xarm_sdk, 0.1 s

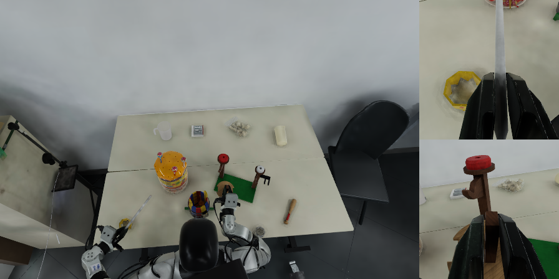R 299 -112 189, 100 -6 -6, -7 -99 -13, 10. L 168 342 93, 73 -49 -47, -55 -84 3, 10. Camera -106 -13 1159, 57 -3 -82, -5 -100 0
right.set_servo_cartesian([298.7, -112.4, 189.4, -116.3, -81.8, -67.3])
right.set_gripper_position(102)
left.set_servo_cartesian([167.5, 342.2, 93.4, 176.8, -62.0, -30.3])
left.set_gripper_position(99)

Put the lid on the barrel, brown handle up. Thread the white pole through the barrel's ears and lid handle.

right.set_servo_cartesian([305.8, -95.5, 210.8, -120.3, -82.8, -60.2])
right.set_gripper_position(0)
left.set_servo_cartesian([165.9, 309.5, 118.7, 178.6, -63.2, -40.7])
left.set_gripper_position(0)
